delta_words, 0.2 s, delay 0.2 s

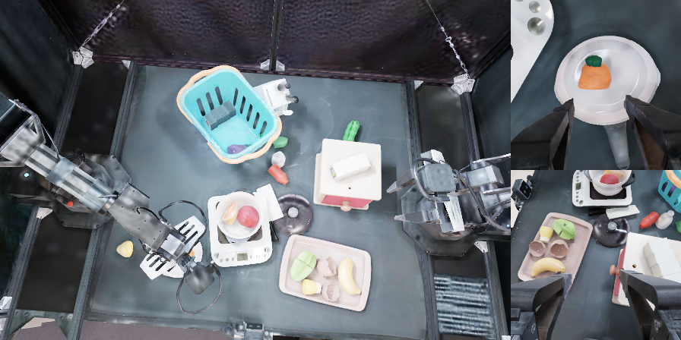R 297 680 176, -64 76 -6, -9 0 100, 48. L -163 848 102, 1 100 -3, -71 -1 -71, 45. Camera 923, 2 94 34, 100 -2 0

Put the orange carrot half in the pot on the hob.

R right 0 tipaway 0 open 1 L right 2 down 15 ccw 1 open 1
